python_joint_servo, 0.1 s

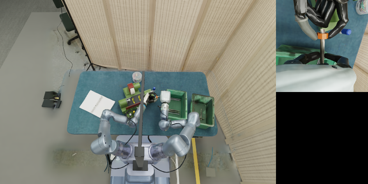R joints 45 -93 32 -120 -31 100 -79, 450 -175 232, 34 5 -94, 93 15 34, 9, tips 1 107 99, -20 120 129, -26 79 87, -42 75 79, -59 69 78. L joints -67 -112 -31 -90 27 69 -14, 441 -129 235, 16 -99 0, 99 16 0, 22, tips 2 93 115, 21 117 144, 30 69 105, 44 68 91, 58 62 77. Camera -152 -7 1407, 48 3 -88, 3 -100 -2
right.servo_j([0.793, -1.626, 0.558, -2.100, -0.533, 1.752, -1.371])
right.gripper.move(0.009)
right.move_thumb(0.001, 0.107, 0.099)
right.move_index(-0.020, 0.120, 0.129)
right.move_middle(-0.026, 0.079, 0.087)
right.move_ring(-0.042, 0.075, 0.079)
right.move_little(-0.059, 0.069, 0.078)
left.servo_j([-1.173, -1.955, -0.548, -1.563, 0.470, 1.199, -0.253])
left.gripper.move(0.022)
left.move_thumb(0.002, 0.093, 0.115)
left.move_index(0.021, 0.117, 0.144)
left.move_middle(0.030, 0.069, 0.105)
left.move_ring(0.044, 0.068, 0.091)
left.move_little(0.058, 0.062, 0.077)

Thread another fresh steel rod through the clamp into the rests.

right.servo_j([0.798, -1.633, 0.559, -2.097, -0.533, 1.758, -1.374])
right.gripper.move(0.000)
right.move_index(-0.020, 0.119, 0.129)
left.gripper.move(0.000)
